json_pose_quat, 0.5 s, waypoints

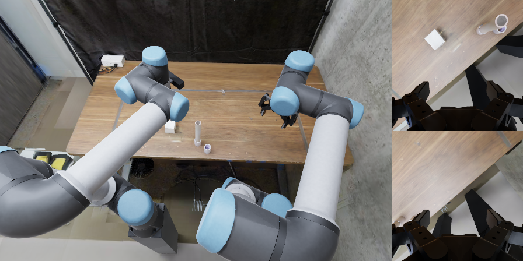R 328 -259 308, 0 -2 -100, -67 -75 1, 85. L 366 177 286, 0 0 -100, -67 -74 0, 85. Camera -195 29 1016, 55 2 -84, 3 -100 0
{"right": {"position": [0.328, -0.259, 0.308], "rotation": [0.008, 0.934, -0.357, 0.001], "gripper": 0.085}, "left": {"position": [0.366, 0.177, 0.286], "rotation": [0.002, -0.934, 0.358, 0.001], "gripper": 0.085}}

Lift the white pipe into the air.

{"left": {"position": [0.392, 0.032, 0.234], "rotation": [0.002, -0.938, 0.348, 0.001]}}
